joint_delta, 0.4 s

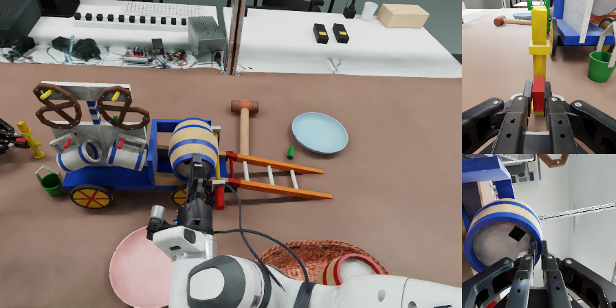R joints 110 68 -41 -76 -67 107 52, 340 165 204, 99 -4 16, -17 -12 98, 8. L joints 41 61 -7 -78 -47 80 148, 535 652 55, -2 -98 -21, -100 2 0, 12. Camera -107 182 745, 65 -14 -75, -9 -99 10

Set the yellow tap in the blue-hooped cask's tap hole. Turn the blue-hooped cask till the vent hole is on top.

R490496509498464524341492 L500500500500500500500488
